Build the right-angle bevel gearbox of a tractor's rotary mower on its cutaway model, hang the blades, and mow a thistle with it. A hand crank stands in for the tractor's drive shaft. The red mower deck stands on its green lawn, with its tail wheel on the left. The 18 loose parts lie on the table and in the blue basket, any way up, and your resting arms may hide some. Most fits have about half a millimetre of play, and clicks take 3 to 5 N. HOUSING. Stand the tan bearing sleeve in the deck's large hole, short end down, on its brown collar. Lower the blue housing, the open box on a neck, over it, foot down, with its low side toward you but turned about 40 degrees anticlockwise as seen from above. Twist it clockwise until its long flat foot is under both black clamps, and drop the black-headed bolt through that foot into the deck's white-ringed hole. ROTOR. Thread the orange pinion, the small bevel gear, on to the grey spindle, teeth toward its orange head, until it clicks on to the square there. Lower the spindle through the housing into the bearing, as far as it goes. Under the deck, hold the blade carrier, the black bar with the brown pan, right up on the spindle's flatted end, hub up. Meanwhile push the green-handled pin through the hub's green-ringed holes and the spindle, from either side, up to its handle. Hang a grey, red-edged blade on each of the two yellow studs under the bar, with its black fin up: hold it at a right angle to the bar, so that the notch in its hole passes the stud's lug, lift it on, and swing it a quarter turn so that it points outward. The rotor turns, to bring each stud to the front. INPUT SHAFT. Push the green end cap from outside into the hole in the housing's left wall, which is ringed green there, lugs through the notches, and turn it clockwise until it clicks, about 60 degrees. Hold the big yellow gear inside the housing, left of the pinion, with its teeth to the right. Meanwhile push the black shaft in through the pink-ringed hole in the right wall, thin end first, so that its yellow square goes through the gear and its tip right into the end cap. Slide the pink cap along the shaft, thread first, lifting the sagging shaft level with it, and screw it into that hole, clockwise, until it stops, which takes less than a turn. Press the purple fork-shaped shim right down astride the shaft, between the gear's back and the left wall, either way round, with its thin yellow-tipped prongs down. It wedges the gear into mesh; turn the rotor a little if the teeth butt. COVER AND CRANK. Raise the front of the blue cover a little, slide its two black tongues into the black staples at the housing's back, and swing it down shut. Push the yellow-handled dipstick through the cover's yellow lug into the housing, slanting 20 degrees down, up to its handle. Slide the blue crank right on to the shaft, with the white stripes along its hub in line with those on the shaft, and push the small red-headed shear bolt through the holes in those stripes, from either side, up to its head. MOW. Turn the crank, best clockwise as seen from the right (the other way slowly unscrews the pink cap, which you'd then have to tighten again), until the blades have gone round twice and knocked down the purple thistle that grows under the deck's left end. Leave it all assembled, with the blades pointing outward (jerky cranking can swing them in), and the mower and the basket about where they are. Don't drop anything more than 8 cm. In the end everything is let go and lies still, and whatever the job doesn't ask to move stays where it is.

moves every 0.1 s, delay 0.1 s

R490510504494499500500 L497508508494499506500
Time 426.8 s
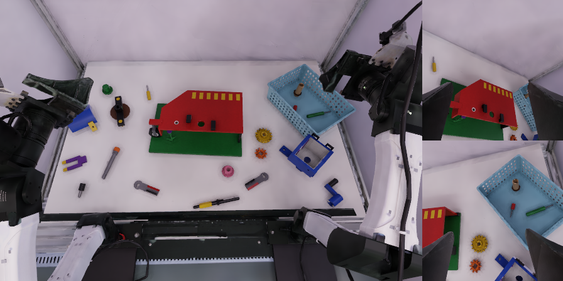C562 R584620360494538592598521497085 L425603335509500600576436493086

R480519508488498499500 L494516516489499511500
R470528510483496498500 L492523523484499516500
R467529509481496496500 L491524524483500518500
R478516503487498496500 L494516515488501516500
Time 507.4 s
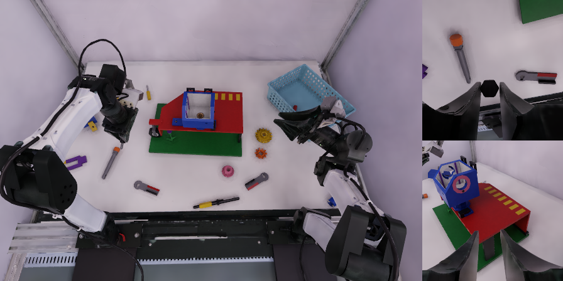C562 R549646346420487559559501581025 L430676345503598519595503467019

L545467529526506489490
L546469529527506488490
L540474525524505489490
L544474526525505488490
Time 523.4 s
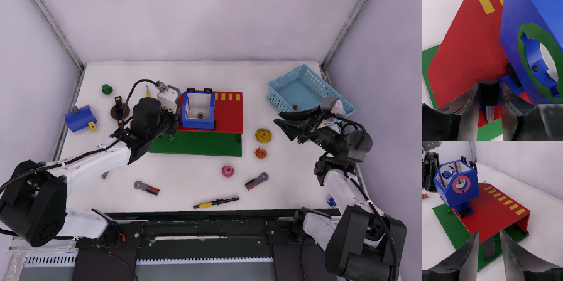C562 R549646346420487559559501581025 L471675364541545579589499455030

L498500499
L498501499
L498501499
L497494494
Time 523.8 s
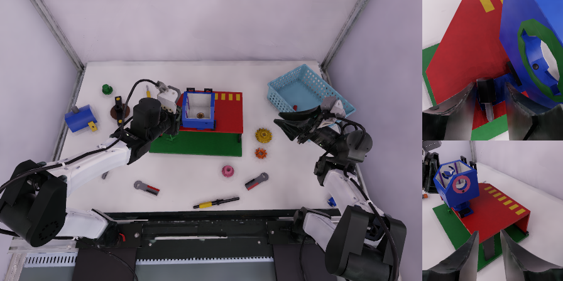C562 R549646346420487559559501581025 L471675364541545579589499455031

L495489489
L495489490
L496489493
L499489499
L501488502503500498500
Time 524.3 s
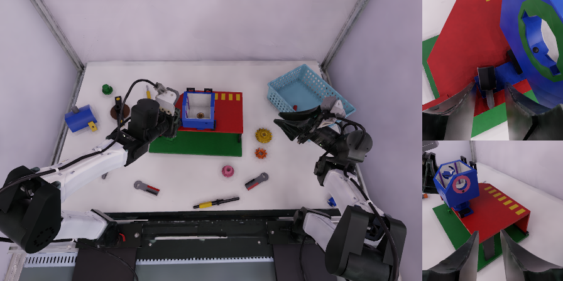C562 R549646346420487559559501581025 L470675361540549578589499455031

L501488502503500498500
L501488502503500498500
L501488502503500498500
L502488503504500498500
L502488504504500498500
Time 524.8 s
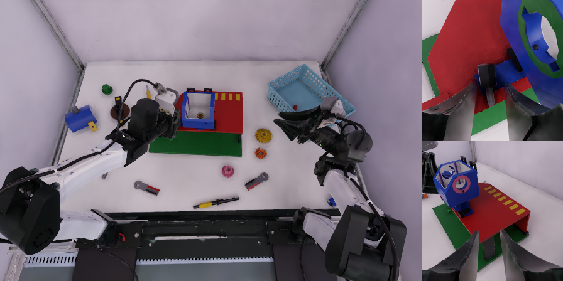C562 R549646346420487559559501581025 L469675360540549578589499455031

L502491504503500498500
L502493504
L502494504
L503494504
L502494504
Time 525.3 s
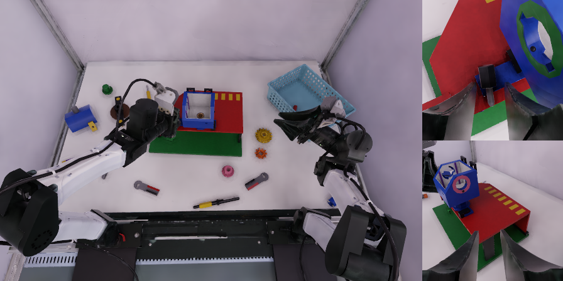C562 R549646346420487559559501581025 L469674360540548578589499455031

L502495503
L501497502
L501498501
L501498501
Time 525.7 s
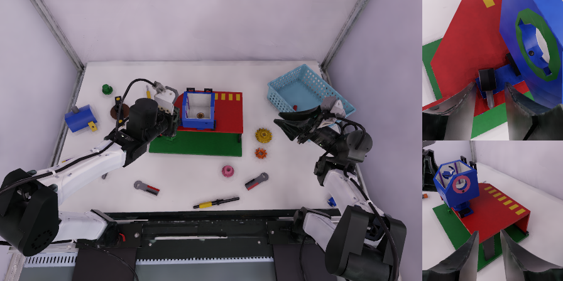C562 R549646346420487559559501581025 L470673361540546579589499455031

hold
hold
hold
hold
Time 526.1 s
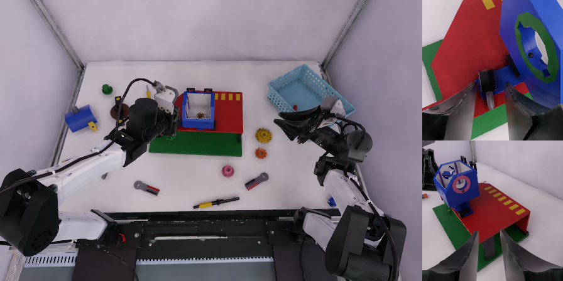C562 R549646346420487559559501581025 L470672361541546579589499455031

hold
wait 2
L499490498
L498480497498500499500
L498479500490501501500
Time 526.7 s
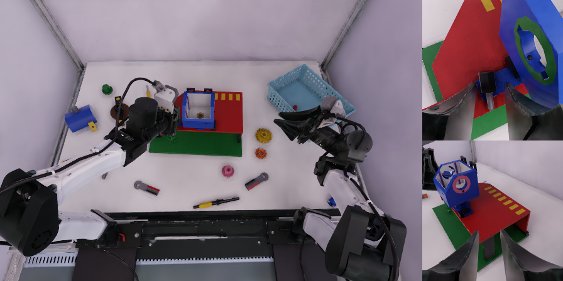C562 R549646346420487559559501581025 L470670362541545579589499455031

L497484502483502502500
L496496502475503504500
L493515499468503507500
L492533492463504510500
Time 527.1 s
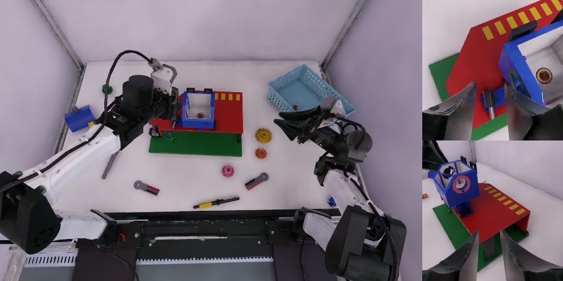C562 R549646346420487559559501581025 L471656368543549576589494454031

L491537486462505511500
L490534483462506510500
L488530482463505509500
L488528480463504507500
